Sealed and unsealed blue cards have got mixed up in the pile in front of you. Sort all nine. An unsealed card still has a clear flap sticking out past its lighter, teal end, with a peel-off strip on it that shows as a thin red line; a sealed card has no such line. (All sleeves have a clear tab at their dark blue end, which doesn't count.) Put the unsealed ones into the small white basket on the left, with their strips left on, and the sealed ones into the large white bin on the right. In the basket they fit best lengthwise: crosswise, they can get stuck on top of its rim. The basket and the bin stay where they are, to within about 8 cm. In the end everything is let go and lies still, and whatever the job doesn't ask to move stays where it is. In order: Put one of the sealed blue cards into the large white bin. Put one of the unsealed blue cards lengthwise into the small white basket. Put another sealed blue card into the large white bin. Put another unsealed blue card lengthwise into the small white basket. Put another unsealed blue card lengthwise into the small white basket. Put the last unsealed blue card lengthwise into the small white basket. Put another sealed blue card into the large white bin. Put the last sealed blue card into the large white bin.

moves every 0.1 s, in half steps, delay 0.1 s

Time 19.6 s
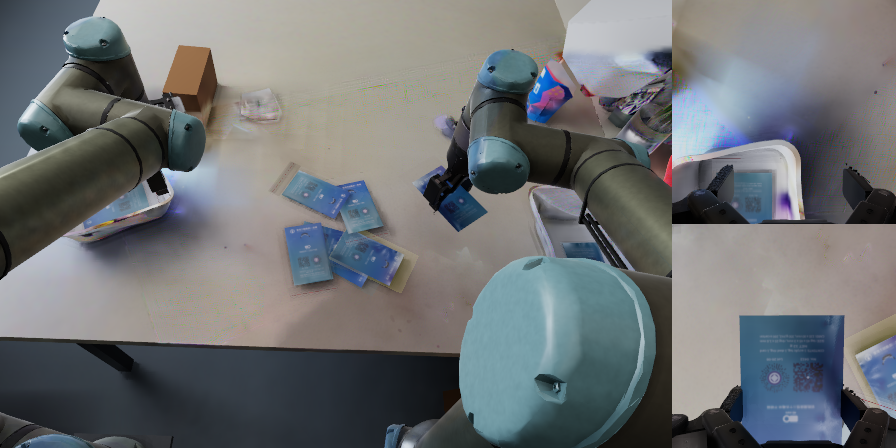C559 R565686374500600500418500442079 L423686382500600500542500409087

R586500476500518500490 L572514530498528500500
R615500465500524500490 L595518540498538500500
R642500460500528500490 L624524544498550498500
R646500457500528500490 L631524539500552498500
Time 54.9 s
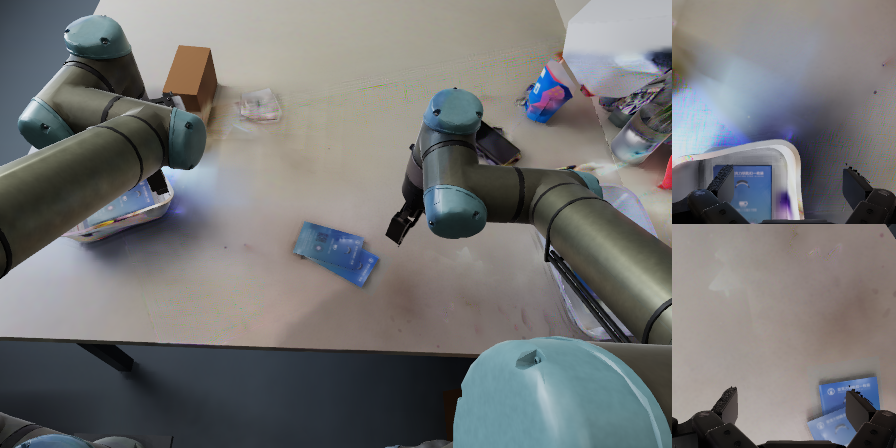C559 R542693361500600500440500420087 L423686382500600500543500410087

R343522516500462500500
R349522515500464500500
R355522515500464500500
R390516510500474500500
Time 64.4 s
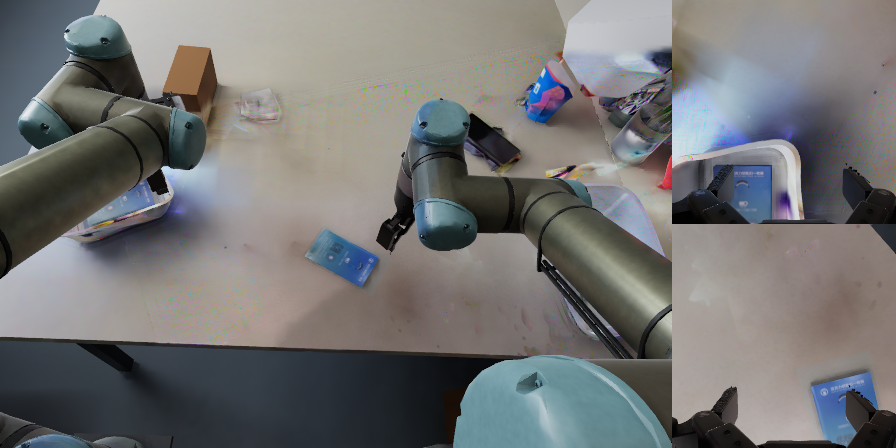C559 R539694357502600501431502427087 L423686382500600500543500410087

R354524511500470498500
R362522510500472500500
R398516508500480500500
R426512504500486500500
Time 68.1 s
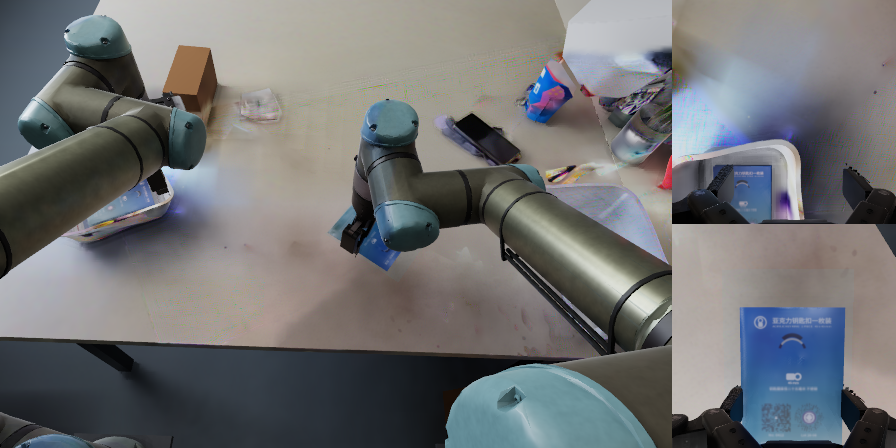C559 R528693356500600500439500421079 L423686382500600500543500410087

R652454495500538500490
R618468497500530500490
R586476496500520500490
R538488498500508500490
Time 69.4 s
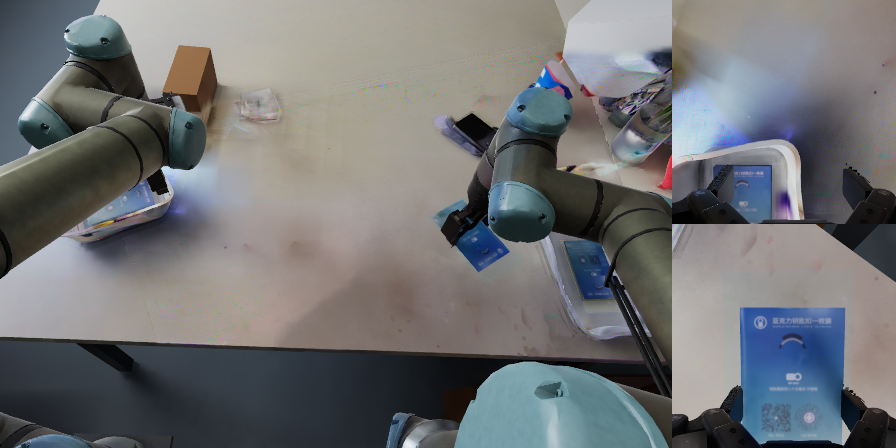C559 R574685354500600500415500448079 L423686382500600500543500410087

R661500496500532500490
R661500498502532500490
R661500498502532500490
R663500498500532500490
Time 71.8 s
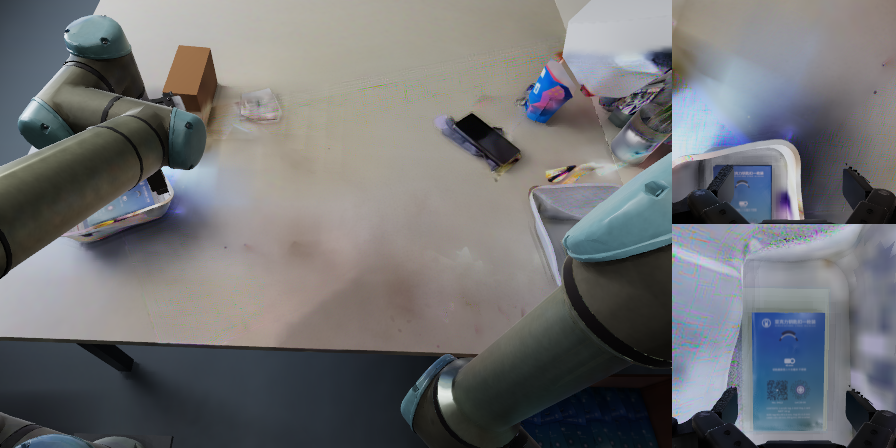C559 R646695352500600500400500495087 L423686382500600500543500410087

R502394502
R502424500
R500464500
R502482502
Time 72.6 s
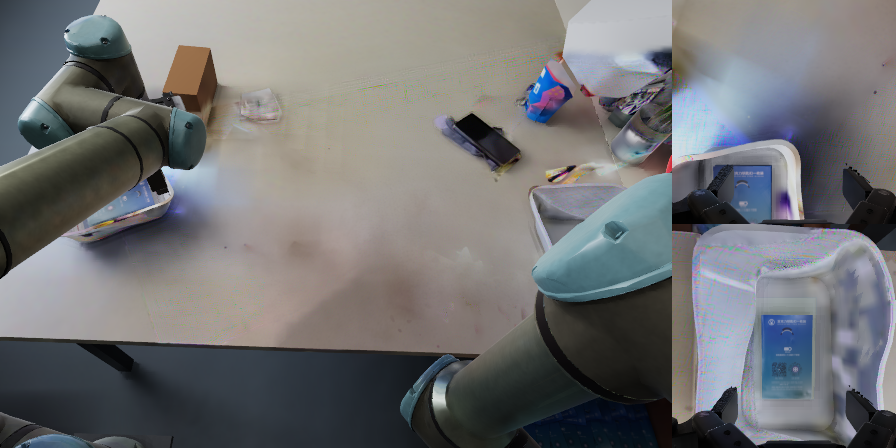C559 R647677352500600500400500495087 L423686382500600500543500410087

hold
hold
hold
hold
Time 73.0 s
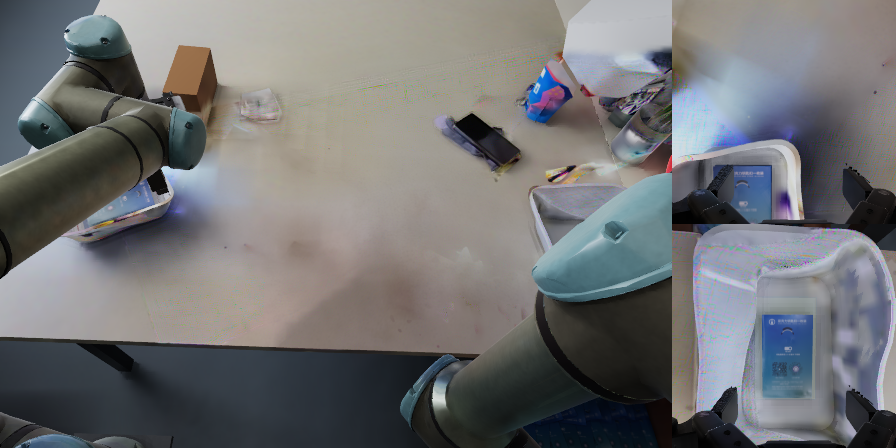C559 R647676352500600500400500495087 L423686382500600500543500410087

hold
hold
hold
hold
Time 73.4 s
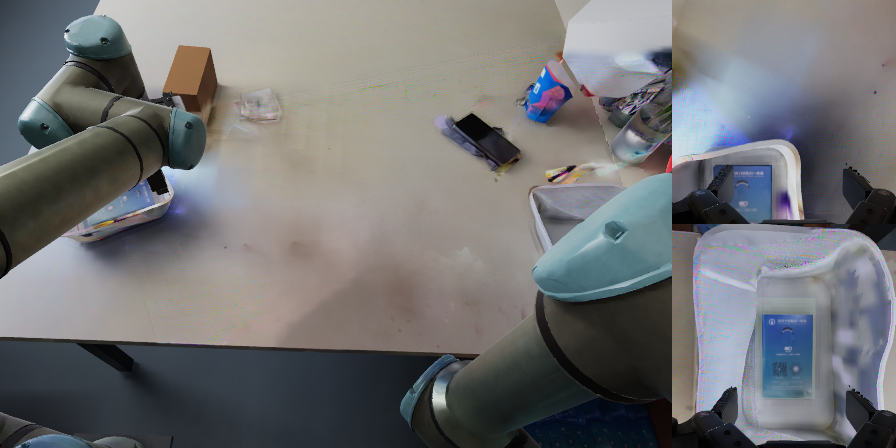C559 R647676352500600500400500495087 L423686382500600500543500410087

done
